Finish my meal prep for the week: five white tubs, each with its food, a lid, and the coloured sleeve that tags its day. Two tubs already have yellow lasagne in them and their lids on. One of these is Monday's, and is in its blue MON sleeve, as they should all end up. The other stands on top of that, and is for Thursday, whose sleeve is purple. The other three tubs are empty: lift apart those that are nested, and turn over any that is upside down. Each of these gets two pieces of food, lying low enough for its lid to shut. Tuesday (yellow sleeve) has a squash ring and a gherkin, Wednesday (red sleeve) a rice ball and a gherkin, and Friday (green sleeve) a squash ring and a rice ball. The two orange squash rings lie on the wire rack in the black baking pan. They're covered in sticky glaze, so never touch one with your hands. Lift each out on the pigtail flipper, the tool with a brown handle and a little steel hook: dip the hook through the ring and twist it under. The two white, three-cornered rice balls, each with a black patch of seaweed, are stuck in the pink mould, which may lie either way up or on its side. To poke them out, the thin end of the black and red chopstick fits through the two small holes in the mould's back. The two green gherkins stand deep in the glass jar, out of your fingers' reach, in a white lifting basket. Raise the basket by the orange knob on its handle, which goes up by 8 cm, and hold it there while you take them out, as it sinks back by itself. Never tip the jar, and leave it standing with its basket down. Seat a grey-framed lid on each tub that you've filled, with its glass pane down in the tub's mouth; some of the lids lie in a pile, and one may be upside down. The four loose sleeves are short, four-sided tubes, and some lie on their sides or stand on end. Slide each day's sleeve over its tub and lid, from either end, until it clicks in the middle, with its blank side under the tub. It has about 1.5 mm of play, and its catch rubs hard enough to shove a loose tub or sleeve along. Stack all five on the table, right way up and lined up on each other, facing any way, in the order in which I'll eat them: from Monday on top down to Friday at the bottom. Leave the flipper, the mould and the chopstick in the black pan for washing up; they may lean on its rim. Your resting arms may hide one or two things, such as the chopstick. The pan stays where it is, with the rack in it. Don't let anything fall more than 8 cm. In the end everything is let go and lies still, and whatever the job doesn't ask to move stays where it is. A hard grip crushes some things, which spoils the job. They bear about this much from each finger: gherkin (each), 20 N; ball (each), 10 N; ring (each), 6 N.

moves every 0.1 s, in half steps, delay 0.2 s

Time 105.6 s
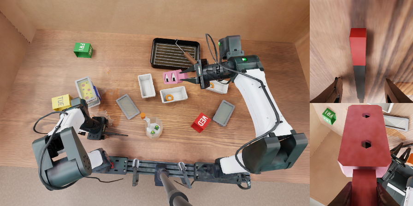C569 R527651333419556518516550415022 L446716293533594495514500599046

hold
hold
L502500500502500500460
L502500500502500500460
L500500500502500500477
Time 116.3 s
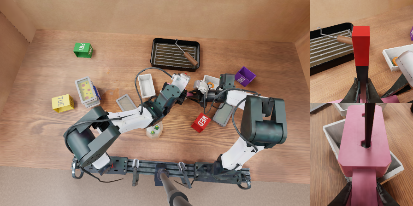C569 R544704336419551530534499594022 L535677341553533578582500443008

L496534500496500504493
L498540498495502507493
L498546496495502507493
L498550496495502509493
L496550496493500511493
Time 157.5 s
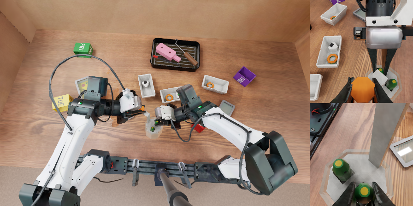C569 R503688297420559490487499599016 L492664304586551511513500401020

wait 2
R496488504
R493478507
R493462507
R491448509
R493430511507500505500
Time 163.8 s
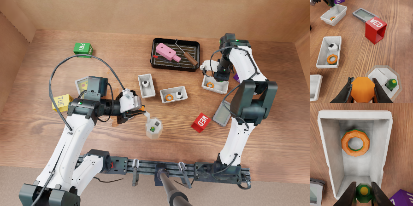C569 R584700355512599502531494595015 L492664304586550511512500401020

R516564474483502490500
R516562474485502491500
R514562475485502491500
R513562473483500492500
R513558473483500492500
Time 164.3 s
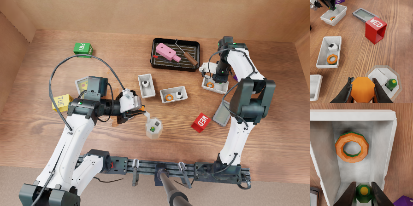C569 R584705356514599501532494595015 L492664304586550511512500401020

R514552475483500492500
R513546473485500491500
R514544475485500491500
R514542475485500493500
R514540475485500493500
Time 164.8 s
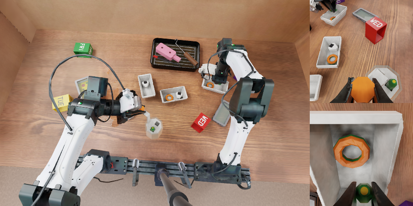C569 R584707355514599500532495595015 L492664304586550511512500401020

R510536477487500493500
R509522485491500495500
R506508495
hold
hold
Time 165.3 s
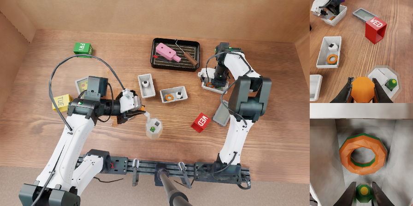C569 R586712352517598494532500595015 L492664304586550511512500401020

hold
hold
R500500500500500502512
R500500500500500502512
R500500500500500500507
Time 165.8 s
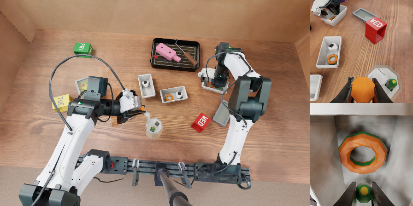C569 R586712352517598494532500595021 L492664304586550511512500401020

hold
hold
hold
R498480500
R498460500
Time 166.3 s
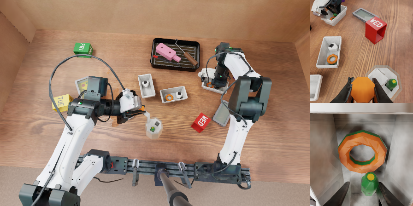C569 R586712352517598494532500595027 L492664304586550511512500401020

R498440504
R499424514508500499500
R478412500522502500500
R456402480534502499500
R440406460540504500500
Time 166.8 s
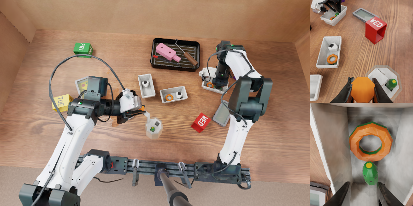C569 R586707350517598491532503595027 L492664304586550511512500401020

R425420455543504504500
R429446453537506504500
R432462446531508509500
R428464447533508513500
R431462451532506515500
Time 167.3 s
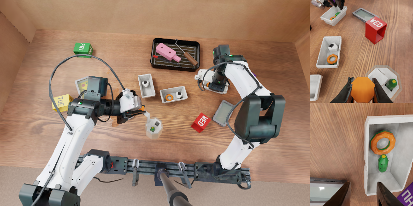C569 R575697341517597515534480592027 L492664304586550511512500401020

R429460451532506519500
R427462449532506523500
R431466451530506523500
R427466449529506527500
R427466449527504529500
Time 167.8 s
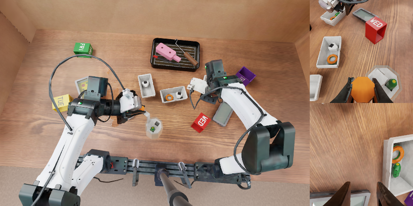C569 R562693331510593534538465585027 L492664304586550511512500401020

R433470450523504528500
R431470451523504532500
R429470449524504536500
R435474452520502534500
R435472450518502536500
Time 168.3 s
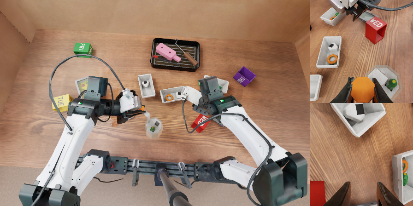C569 R549689321496587550545457579027 L492664304586550511512500401020

R430472447516502539500
R439474452512502537500
R437474452512502539500
R435474448510500543500
R445478453508500537500
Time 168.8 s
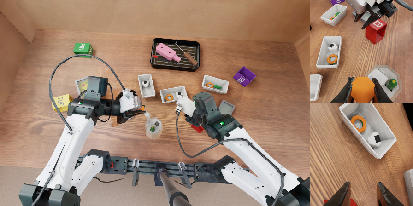C569 R537685312479578559553458574027 L492664304586550511512500401020

R445476453506500540500
R437476448504498542500
R449480455502500536500
R451476455500500538500
R445476451498500542500
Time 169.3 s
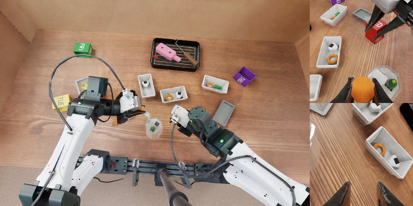C569 R525682302458567561558467575027 L492664304586550511512500401020

R458478460500500536500
R462480462495500535500
R462482464495500533500
R460480462495498533500
R475486474496502524500
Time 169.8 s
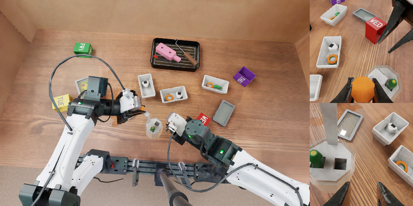C569 R514679294442556559560481578027 L492664304586550511512500401020

R482486480496502520500
R484486480496502520500
R482484480496500520500
R484486481498500518500
R486486485497500514500
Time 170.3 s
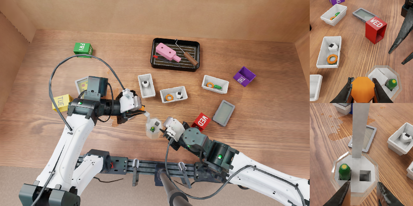C569 R509678289434550556561491579027 L492664304586550511512500401020

R488488485497500512500
R488488485497500514500
R488488485499498514500
R493492489499500510500
R497494492499500506500
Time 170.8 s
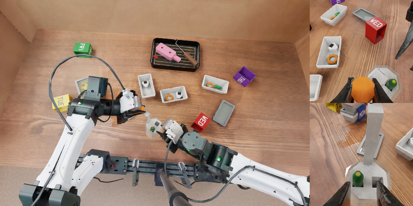C569 R506677287430546555560497580027 L492664304586550511512500401020

R499492494
R499492494
R499492494
R500492496
R500492498
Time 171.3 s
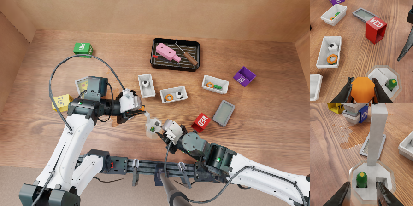C569 R505677286429545554560498580027 L492664304586550511512500401020

R502494498
R500496498
hold
hold
hold
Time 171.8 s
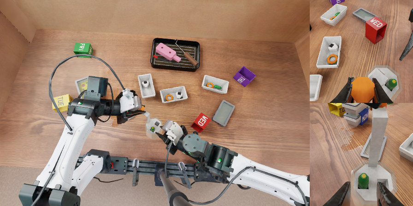C569 R505676286429544554560499580027 L492664304586550511512500401020

R489522509
R482538518
R480552520
R491544511497500494500
R493532511
R489522513
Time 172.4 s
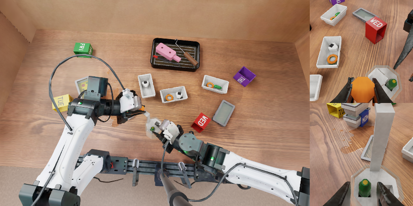C569 R502682288429544555561499580027 L492664304586550511512500401020

R489526513
R493530511
R495522511
R495520511
R493520511
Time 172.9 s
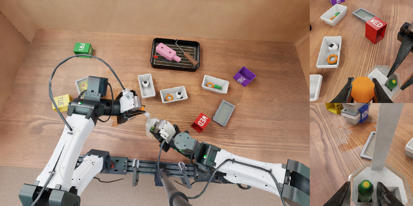C569 R499685290428542555561499579027 L492664304586550511512500401020

R493520509
R495516507
R498512504
R500506504
R500504504
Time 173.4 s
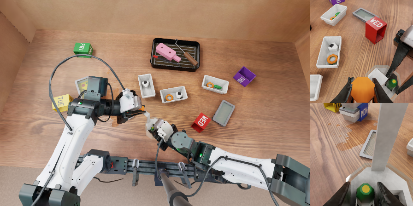C569 R498688291429543556561499579027 L492664304586550511512500401020

R500504504
R500504504
hold
hold
hold
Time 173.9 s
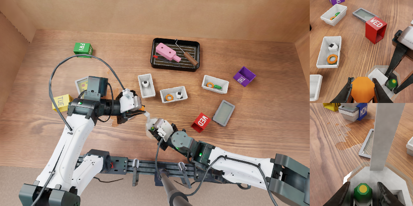C569 R498688291429543555561499579027 L492664304586550511512500401020

hold
hold
R500500500500500500495
R500500500500500500495
R500500500500500500495
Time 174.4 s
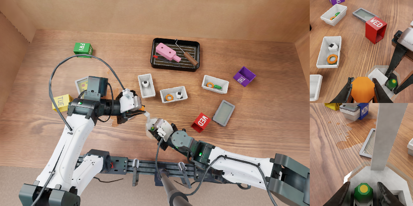C569 R498688291429544555560499580025 L492664304586550511512500401020

R500500500500500500495
R500498500500500500495
R500500500500500500495
R500500500500500500495
hold
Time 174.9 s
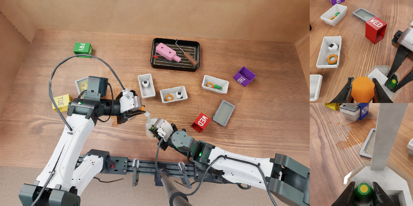C569 R498688291429544555560499580016 L492664304586550511512500401020

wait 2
R496490502
R491478507
R491462507
R490446505
R492426505505500506500
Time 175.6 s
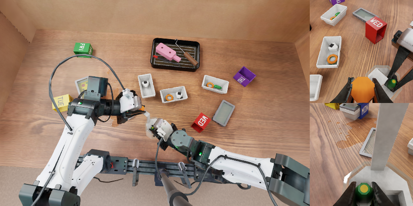C569 R498688291430546554560499580016 L492664304586550511512500401020

R492410505505500510500
R490422505507500511500
R488442505507500511500
R490464505505500506500
R492470503
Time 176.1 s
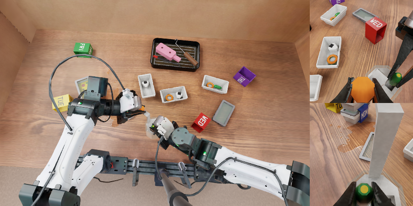C569 R499681291430546554560499580015 L492664304586550511512500401020

R490468505503500506500
R490466505505500508500
R492472503503500506500
R496484500
R498492500
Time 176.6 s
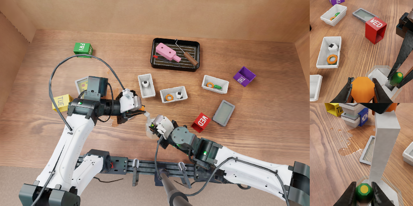C569 R498678292429545554560499580015 L492664304586550511512500401020

hold
hold
hold
R523486488494506497500
R546470475487512493500
R556446472486516497500
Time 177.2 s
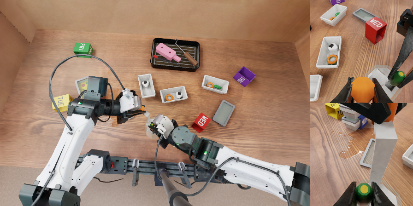C569 R499678291430548554560498580015 L492664304586550511512500401020

R553432491486522499500
R557436510484526498500
R552448521484524498500
R531466549484524498500 L500512502
R509482569481520496500 L498522502
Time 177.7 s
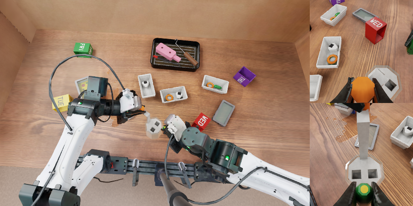C569 R513667288441559555569502573015 L492664304586550511512500401020

R498498579479516492500 L498532502
R492514577477512488500 L498540498
R487512576477510490500 L498542498
R485508576479510490500 L500542496
R481516576481512490500 L500542496
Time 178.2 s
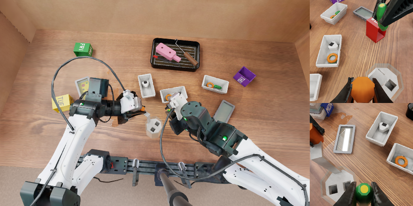C569 R514664305454569555580506560015 L492668304586550511512501401020

R478526577481512490500 L500542496
R477534575479514490500 L498542496
R475544571479516490500 L498542496
R472552565477518490500 L498542496
R472560561477520490500 L499542494
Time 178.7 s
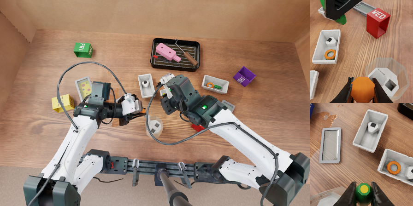C569 R509667321464579550585506552015 L492674305586550511512501401020

R472566559479522490500 L499542494
R469570555479522490500 L497542494
R471570553479522488500 L497540494
R471572553480524486500 L499530492
R471574553480524486500 L499520492
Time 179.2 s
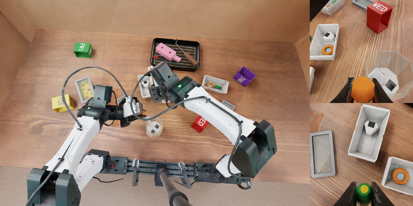C569 R501678332475588540590507542015 L492681305586550511512501401020

R473574553480524486500 L497514492
R475582551480524486500 L497512494
R477586547482524486500 L497512492
R480584540483524488500 L499510492
R491566527487520489500 L499508494
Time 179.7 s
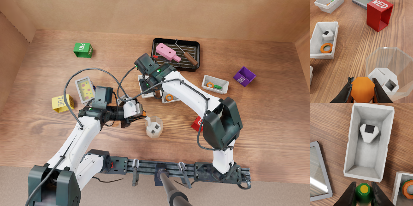C569 R494691343487594530595504530015 L492682305586550511512501401020

R496560517493514493500 L500504496
R501556510497510494500 L500502496
R503560508497508494500
R506564503495506492500
R510564499493506491500
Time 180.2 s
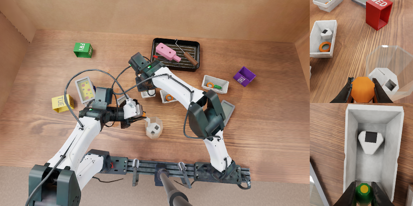C569 R491698347490596527597503524015 L492683304586550511512501401020

R512562497493506491500
R512560497495504492500
R512558497495504492500
R515564490493504491500
R517568486493504489500
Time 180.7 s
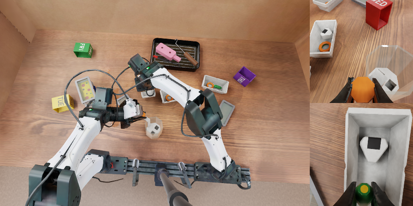C569 R490702348489596528597504523015 L492683304586550511512501401020

R519566486491504489500
R519560486491504489500
R519554488493504489500
R517550488493504491500
R519550488493504491500
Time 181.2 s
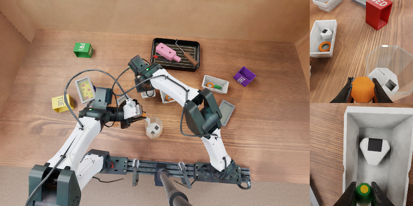C569 R490704348490596527597504523015 L492683304586550511512501401020

R519550488493504491500
R515542488493504491500
R510526495495502494500
R504508500
hold
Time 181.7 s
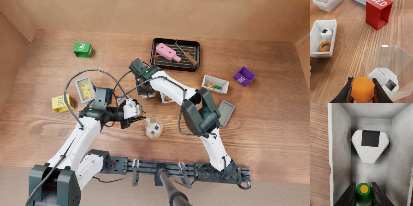C569 R492710347494597524598501521015 L492683304586550511512501401020

hold
hold
R500500498500500500513 L500500500500500500525
R500500498500500500512 L500500500500500500525
R500500498500500500507 L500500502500500500519
R500498500 L498500504
